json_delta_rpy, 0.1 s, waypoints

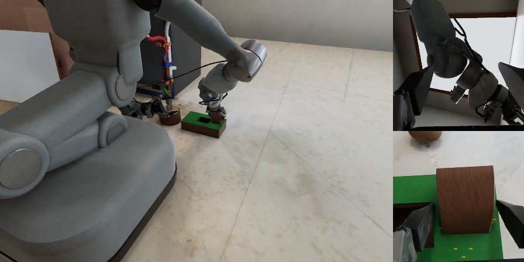R 425 -296 80, 52 -1 -85, -2 -100 0, 69. L 212 -141 235, 1 -94 34, 0 -34 -94, 72. Camera -670 -640 755, 76 33 -56, 40 -92 0

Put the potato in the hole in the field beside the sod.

{"right": {"position": {"x": -2.2, "y": 0.0, "z": 0.2}, "rotation": {"roll": 0.0, "pitch": 0.6, "yaw": 0.0}, "grip": 0.69}, "left": {"position": {"x": 0.0, "y": -0.1, "z": -0.1}, "rotation": {"roll": 0.2, "pitch": 0.3, "yaw": 0.2}}}
